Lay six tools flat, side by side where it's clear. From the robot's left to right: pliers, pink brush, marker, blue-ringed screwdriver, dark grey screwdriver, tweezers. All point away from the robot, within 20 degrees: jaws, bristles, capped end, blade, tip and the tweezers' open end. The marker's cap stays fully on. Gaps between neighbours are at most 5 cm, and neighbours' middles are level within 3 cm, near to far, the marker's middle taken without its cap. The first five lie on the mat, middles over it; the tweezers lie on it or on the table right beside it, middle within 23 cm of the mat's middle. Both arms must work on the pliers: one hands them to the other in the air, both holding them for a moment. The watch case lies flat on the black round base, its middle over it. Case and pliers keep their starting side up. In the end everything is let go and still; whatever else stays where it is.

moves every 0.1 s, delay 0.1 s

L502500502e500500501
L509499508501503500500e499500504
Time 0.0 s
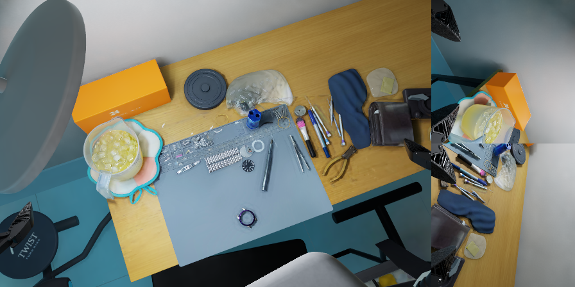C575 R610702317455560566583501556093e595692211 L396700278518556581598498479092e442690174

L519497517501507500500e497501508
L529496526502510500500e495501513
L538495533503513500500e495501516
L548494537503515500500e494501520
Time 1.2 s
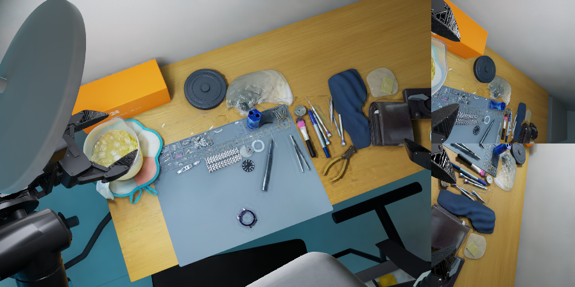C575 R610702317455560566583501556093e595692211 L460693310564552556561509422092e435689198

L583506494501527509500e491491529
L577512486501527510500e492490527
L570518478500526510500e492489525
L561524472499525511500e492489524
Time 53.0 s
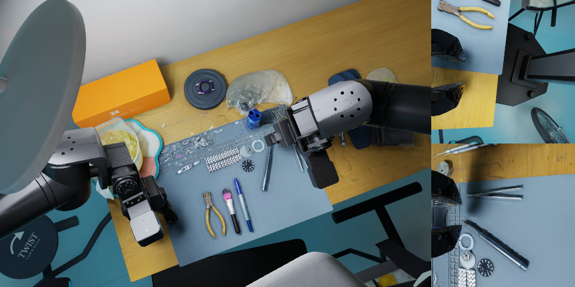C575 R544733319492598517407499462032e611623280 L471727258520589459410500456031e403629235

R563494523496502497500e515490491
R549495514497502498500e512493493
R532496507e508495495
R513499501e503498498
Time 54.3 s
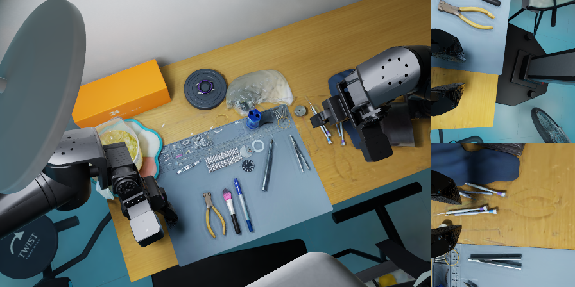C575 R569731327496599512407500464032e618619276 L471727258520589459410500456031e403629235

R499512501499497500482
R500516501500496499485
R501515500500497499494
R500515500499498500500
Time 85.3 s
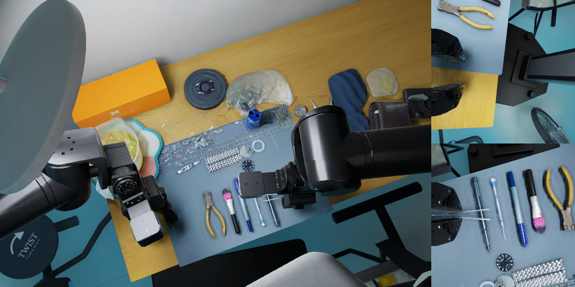C575 R541734279496600499496501600010e609638279 L471727258520589459410500456031e403629235

R511483512498605493491e534491482
R521485517496610489491e539496476
R531490516493609487491e541500472
R537504508492579486491e529503479
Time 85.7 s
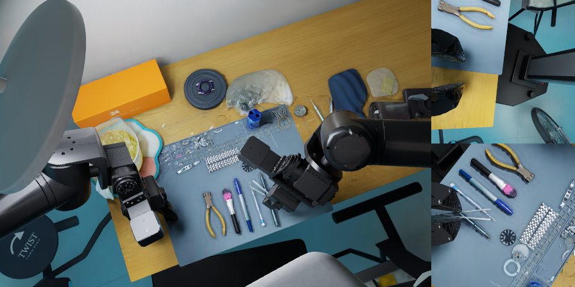C575 R533729281487599504566506575009e615636276 L471727258520589459410500456031e403629235

R535514496492548488491e515504487
R522519491494519493491
R506512494498503498491
R500511498
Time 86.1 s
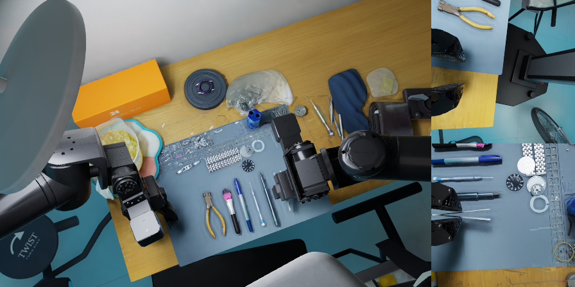C575 R543733282500600500596500528009e621637272 L471727258520589459410500456031e403629235

R499513497
R500510497
R501508497
R500508498
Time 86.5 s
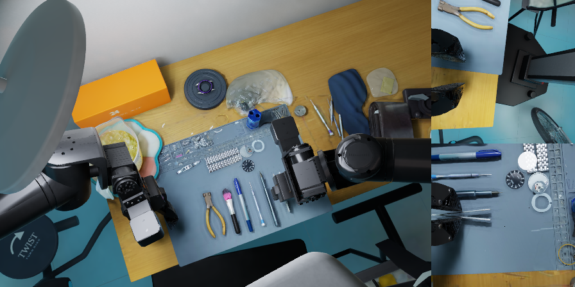C575 R543737282500600500596500528009e620639272 L471727258520589459410500456031e403629235

R500507497
R500505498
R500503498500499500514
R500502498500499500514
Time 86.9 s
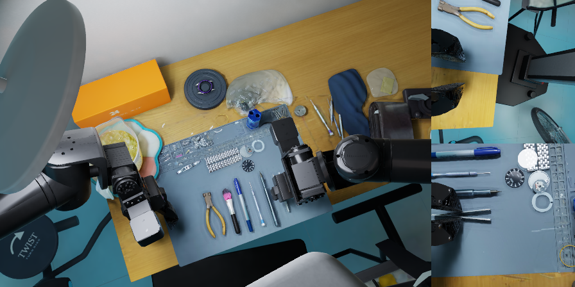C575 R543738282500600501596500528010e620639272 L471727258520589459410500456031e403629235

R500501497499499500513
R500501497499500500506
R500501498
R500501498
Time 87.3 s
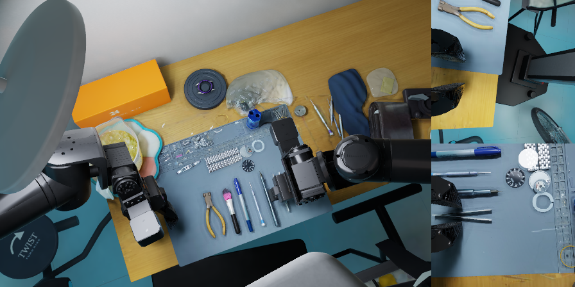C575 R543739282500600500596500528022e620640272 L471727258520589459410500456031e403629235

hold
hold
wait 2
R500496500
R500493500
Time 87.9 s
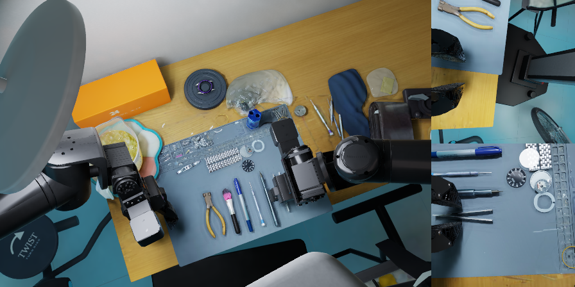C575 R543739281500600500596500528023e620639272 L471727258520589459410500456031e403629235

R500488502
R501485503
R501488504e502489502
R502488504501500500540e503488502
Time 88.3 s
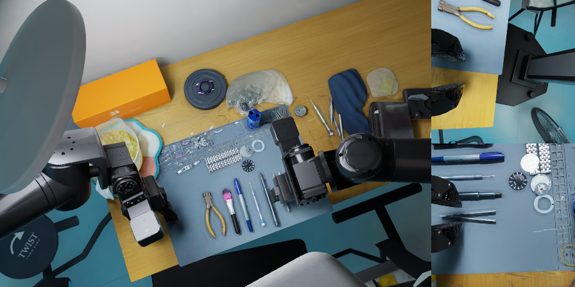C575 R543735281500600499596500529023e621638272 L471727258520589459410500456031e403629235

R504486504501500500540
R505485505500500500540
R504489505500500500540
R505490507501501500532
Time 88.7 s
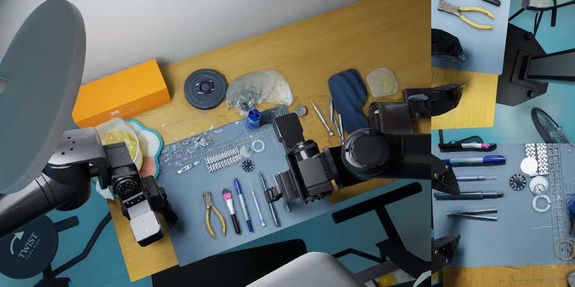C575 R544731281500600499596500529061e622634272 L471727258520589459410500456031e403629235

R508489507501501500521
R509487508501500500509
R509487508
R508487508
